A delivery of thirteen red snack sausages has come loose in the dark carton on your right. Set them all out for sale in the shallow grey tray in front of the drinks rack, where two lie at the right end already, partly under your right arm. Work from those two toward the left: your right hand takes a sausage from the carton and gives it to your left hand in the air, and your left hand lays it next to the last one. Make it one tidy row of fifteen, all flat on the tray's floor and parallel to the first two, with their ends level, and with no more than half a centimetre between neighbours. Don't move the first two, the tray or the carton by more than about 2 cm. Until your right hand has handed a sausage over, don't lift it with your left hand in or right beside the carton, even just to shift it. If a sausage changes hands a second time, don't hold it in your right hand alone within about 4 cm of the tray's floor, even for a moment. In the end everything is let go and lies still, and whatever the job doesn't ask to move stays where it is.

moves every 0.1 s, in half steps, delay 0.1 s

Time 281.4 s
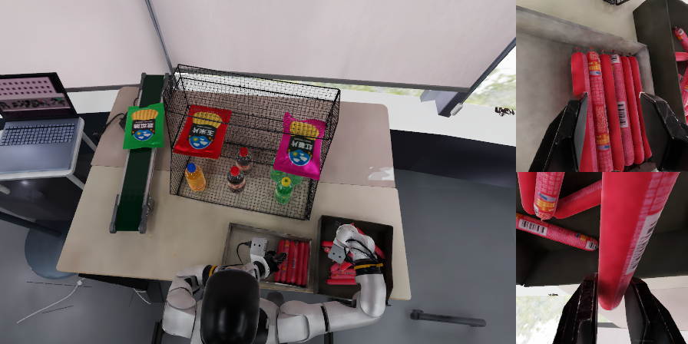C564 R580758319532587537415509553016e572709260 L523762303562558552577441474038e450751280

R430478507529484523490 L484480509511504481500
R426478507529484521490 L486478507511504481500
R424478511529484521490 L488476507511504481500
R428482511527486521490 L490478504511504481500
R434486509525488519490 L492482504511504481500
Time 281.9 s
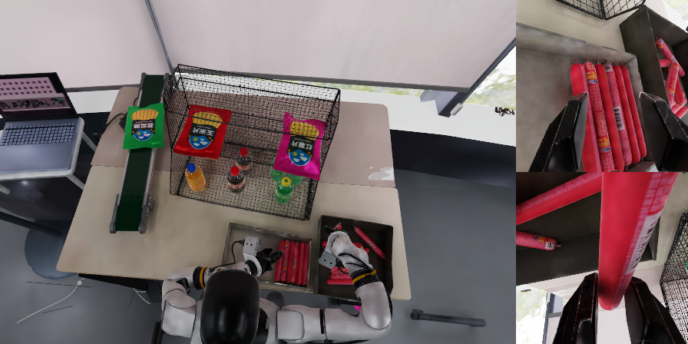C564 R567754319516582555410489543016e571698253 L520759305571547553568434468038e443751278

R434492507523488521490 L494482504511504481500
R436498499521488521490 L494484504511504481500
R430502495523486521490 L496484502511504483500
R424500497525486521490 L496486502511504483500
R418500498529484523490 L498490502511504483500
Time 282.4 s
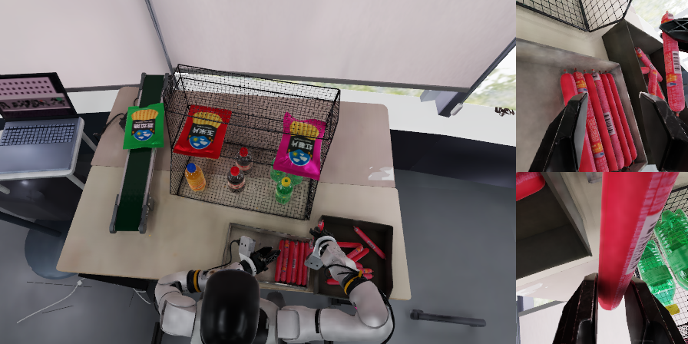C564 R552751320498572570410468530016e568690252 L519756305578533553557427461038e438751275

R422500500529482521490 L498494502511504485500
R446502498521488515490 L498496502508502490500
R456506498517488511490 L498498500508502492500
R460508496516490509490 L500498498506502492500
R460510494514490509490 L500500498506502494500
